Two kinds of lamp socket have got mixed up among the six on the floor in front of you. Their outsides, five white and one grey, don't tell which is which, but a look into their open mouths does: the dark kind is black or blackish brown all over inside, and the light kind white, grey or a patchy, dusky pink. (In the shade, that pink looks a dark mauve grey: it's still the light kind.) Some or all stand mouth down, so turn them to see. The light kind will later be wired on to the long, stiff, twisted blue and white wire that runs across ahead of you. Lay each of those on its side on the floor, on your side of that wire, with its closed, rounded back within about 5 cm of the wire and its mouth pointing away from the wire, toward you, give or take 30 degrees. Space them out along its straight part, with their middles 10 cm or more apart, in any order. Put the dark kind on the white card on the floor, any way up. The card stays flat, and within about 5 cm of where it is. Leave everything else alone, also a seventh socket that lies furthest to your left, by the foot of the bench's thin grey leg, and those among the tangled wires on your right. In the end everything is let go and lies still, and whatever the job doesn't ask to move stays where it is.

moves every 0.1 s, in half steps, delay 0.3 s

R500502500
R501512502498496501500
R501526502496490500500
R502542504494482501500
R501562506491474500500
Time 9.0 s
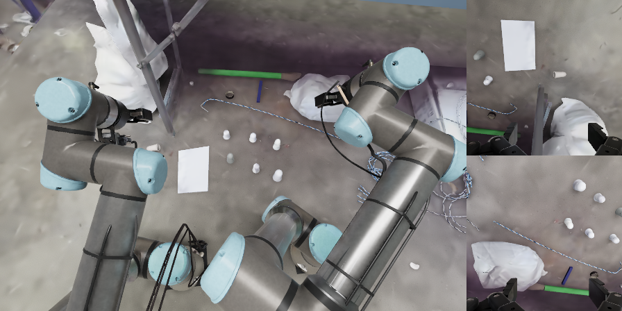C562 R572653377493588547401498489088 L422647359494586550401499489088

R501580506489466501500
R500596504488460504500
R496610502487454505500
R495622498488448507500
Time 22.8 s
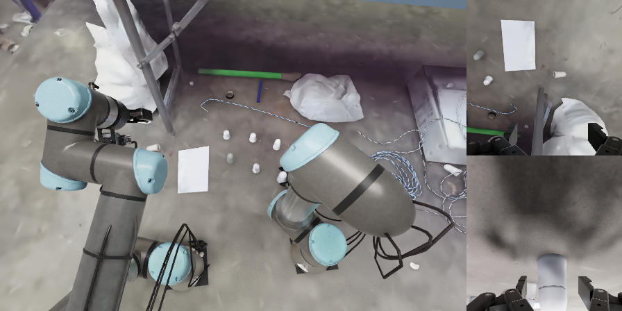C562 R543745355422563504496501400066 L422647359494586550401499489088

hold
R501498502500500500460
R501498502500500500463
R501496502499500498465
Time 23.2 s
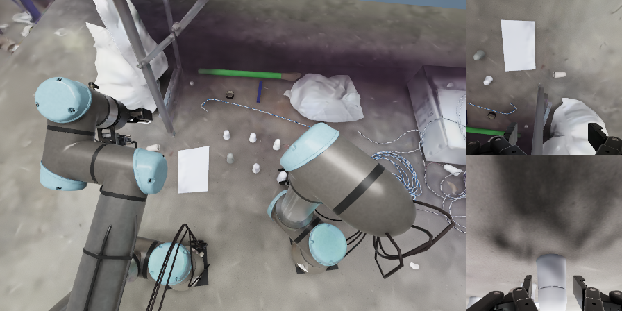C562 R543745355422563504496501400038 L422647359494586550401499489088

R501494502499502494465
R503488501493504479465
R502484499489508467490
R503478501485512454490
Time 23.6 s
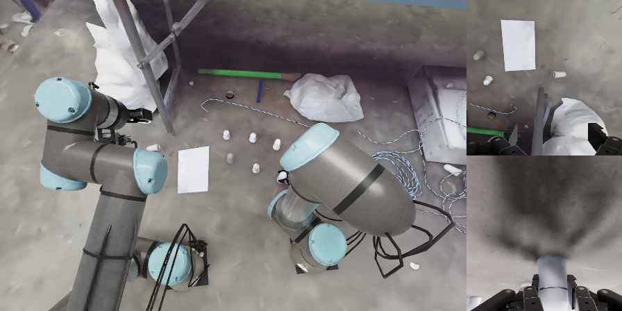C562 R543744355423563504496501400035 L422647359494586550401499489088

R502476499483514446490
R503472501483516441490
R501470502482518440490
R501468506483518439490
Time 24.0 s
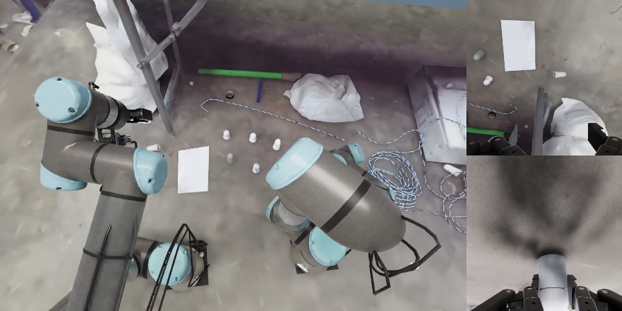C562 R544742355433574502493497400035 L422647359494586550401499489088

R503468510483518439490
R502468512483518439490
R500468513483518439490
R499468516483518439490
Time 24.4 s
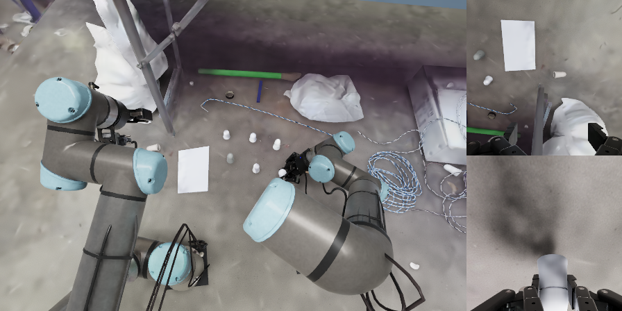C562 R544739355453588499484491402035 L422647359494586550401499489088

R498468517483516439490
R497470520482516437490
R495470521482516437490
R495470521482516437490
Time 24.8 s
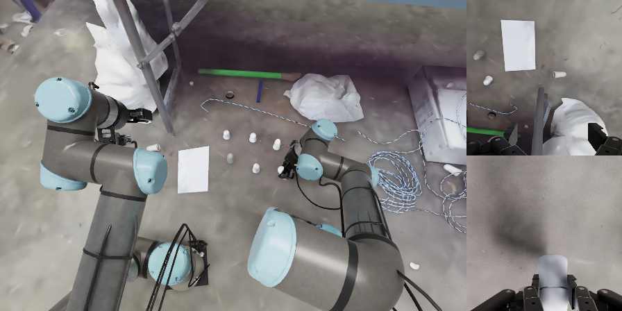C562 R544736356477597494475488404035 L422647359494586550401499489088

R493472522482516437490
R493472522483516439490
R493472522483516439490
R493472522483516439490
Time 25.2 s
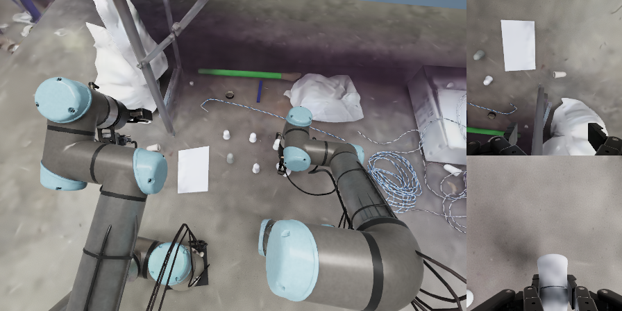C562 R543732359502599487465489407035 L422647359494586550401499489088

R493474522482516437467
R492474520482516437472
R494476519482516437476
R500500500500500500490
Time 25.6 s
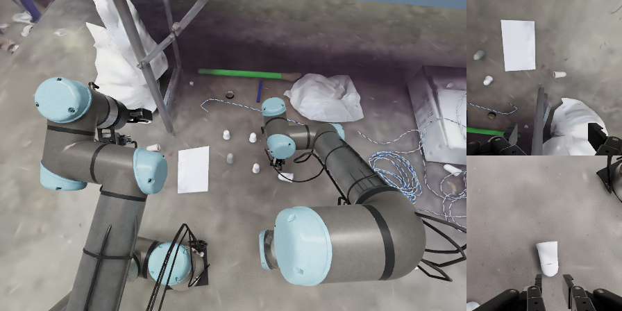C562 R543729361526594479456492410024 L422647359494586550401499489088

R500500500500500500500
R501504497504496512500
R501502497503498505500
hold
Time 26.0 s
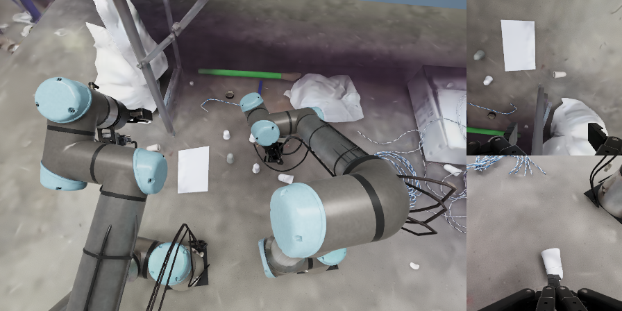C562 R542727362539588473451494413000 L422647359494586550401499489088

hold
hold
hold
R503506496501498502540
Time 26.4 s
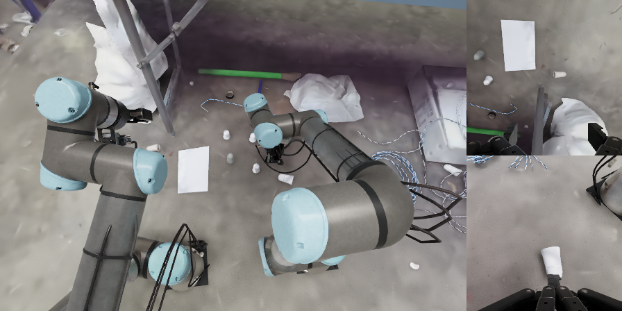C562 R543727362537589474452494412000 L422647359494586550401499489088

R506508494501498502540
R514516488502494504540
R521522484505492504540
R518520486505492504540
R521522484505492504537
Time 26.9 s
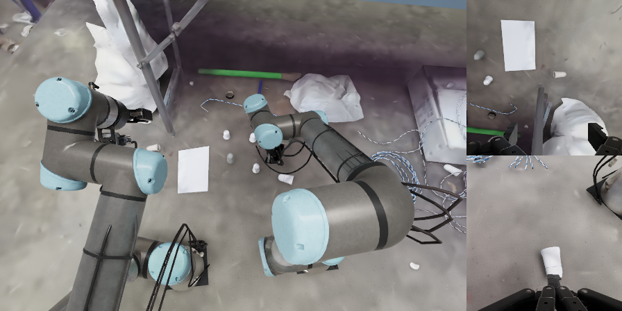C562 R543728362537589475453494412013 L422647359494586550401499489088

R521524484506490506526
R524528481506490506526
R525532480506488506517
R525536480506488506505
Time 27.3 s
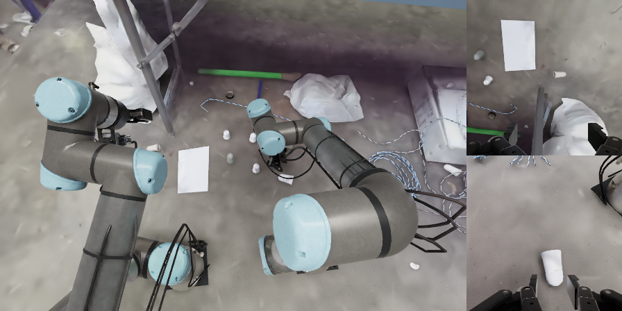C562 R545730360536590478456495410049 L422647359494586550401499489088

R524538481506488506500
R519530485506490506500
R518530486506490506500
R516528487506490506500
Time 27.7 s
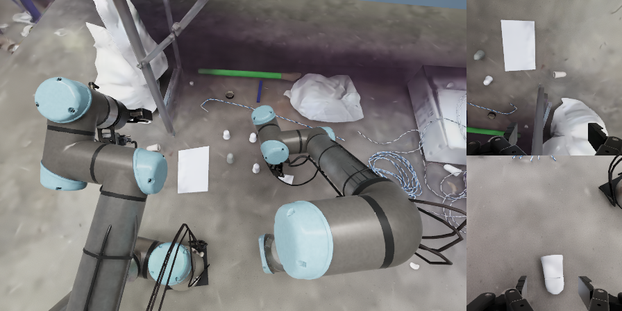C562 R548734357535592481460497408066 L422647359494586550401499489088

R513526491505492504500
R511526492505492504500
R511526492505492504500
R510526493505492504500
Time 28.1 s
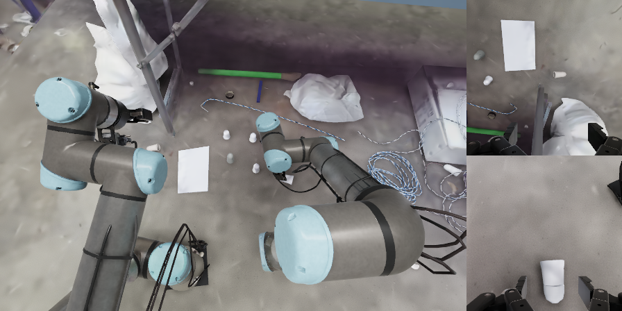C562 R550738356534593485464498407067 L422647359494586550401499489088

R508522494504494503500
R506522494
R506520494
R506520494501496502500
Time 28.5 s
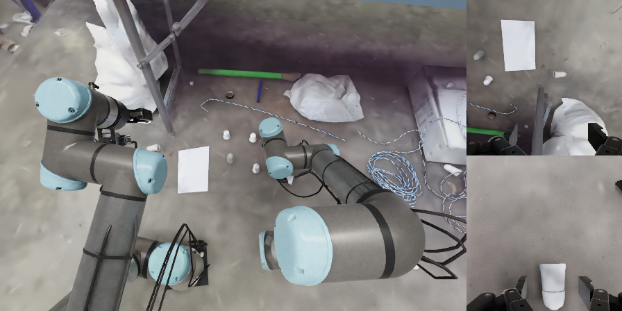C562 R552741355533594488467499405067 L422647359494586550401499489088

R506520494
R504520495
R503518496
R504518498
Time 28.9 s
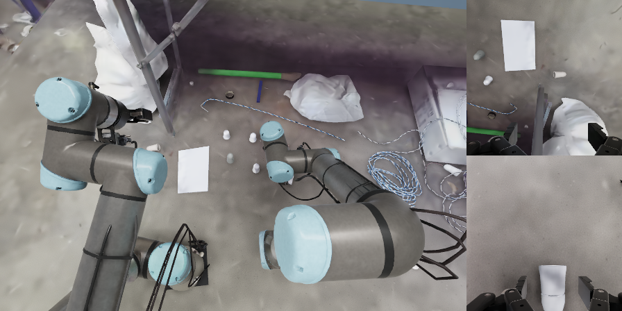C562 R552743354532594489469500405067 L422647359494586550401499489088

R504516498
R502514499
R502514499
R502512499
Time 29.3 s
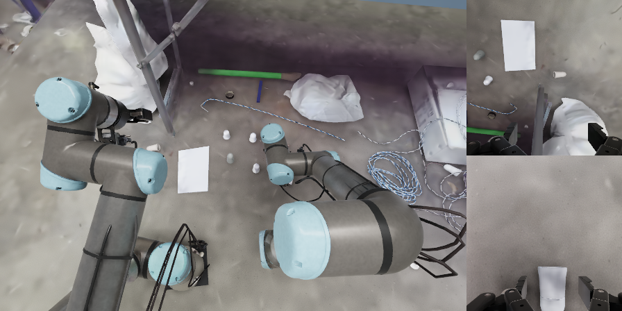C562 R553745354532594490469500405067 L422647359494586550401499489088

R502512499
R501510497
R501510497
R501510497
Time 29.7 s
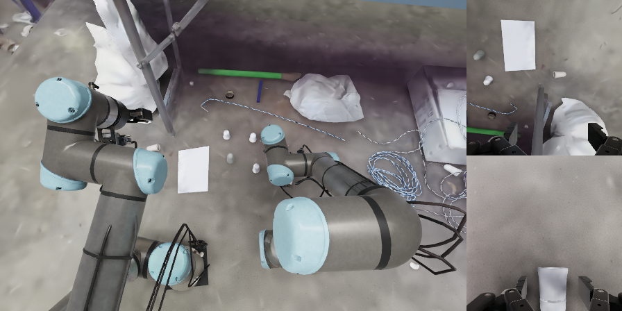C562 R553746354532594490470500405067 L422647359494586550401499489088

R502510499
R500510500
R500510500
R500510500
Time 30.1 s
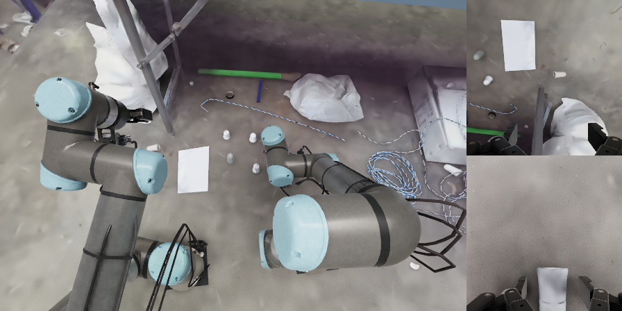C562 R553747353532594490470500405067 L422647359494586550401499489088

R500510500
R500510500
R500508500
R500506500
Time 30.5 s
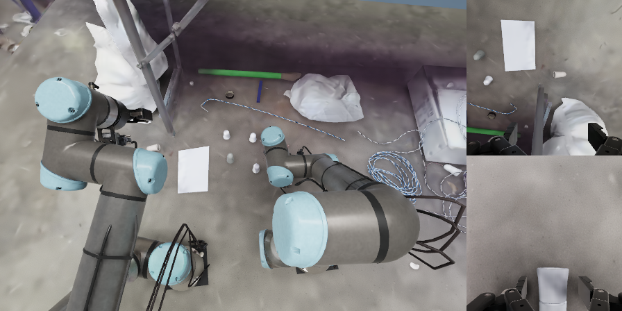C562 R553748354532594490470500405067 L422647359494586550401499489088

hold
hold
hold
hold
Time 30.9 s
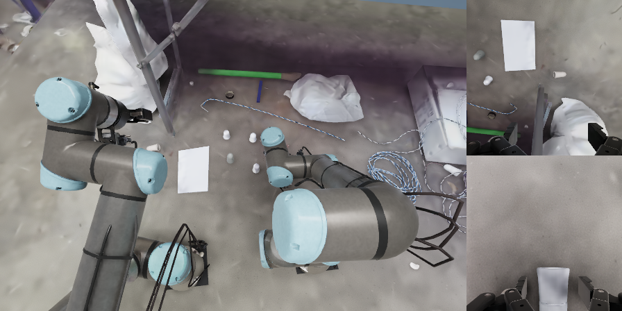C562 R553749354532594490470500405067 L422647359494586550401499489088

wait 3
R500498500500500500460
R500498500500500500460
R500498500500500500460
hold
R500498500501500502460
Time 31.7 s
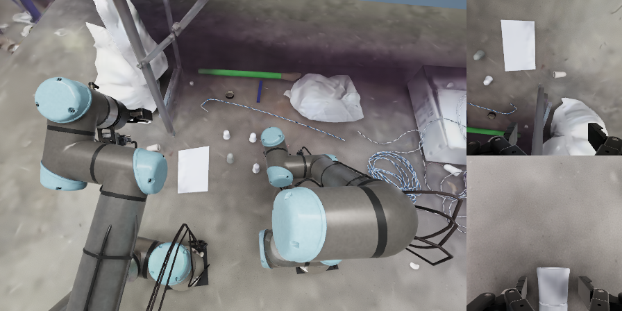C562 R553750353532594489470500405067 L422647359494586550401499489088

R500498500503500501462
R500498500502500499463
R500500500500500500463
hold
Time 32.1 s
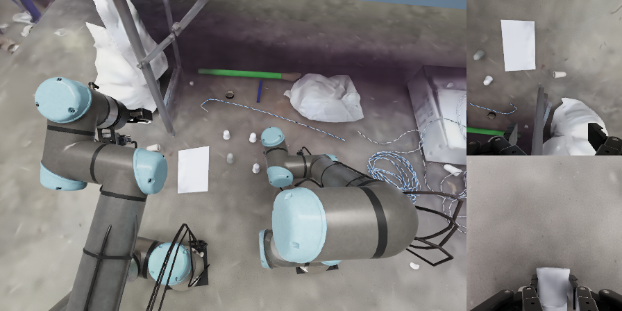C562 R553749353532594489470500405038 L422647359494586550401499489088

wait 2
R502490504500504500490
R506478506500508500490
R518456529503522501490
R531438549503536501490
R543426572504548503490
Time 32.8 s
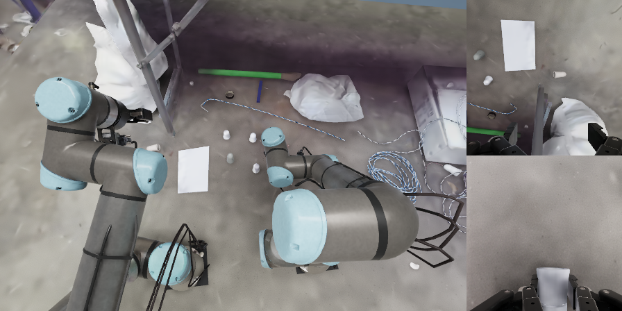C562 R553749353532594489469500405038 L422647359494586550401499489088

R553418587504558503490
R560414595505562502490
R562414601505564502490
R560418597505566502490
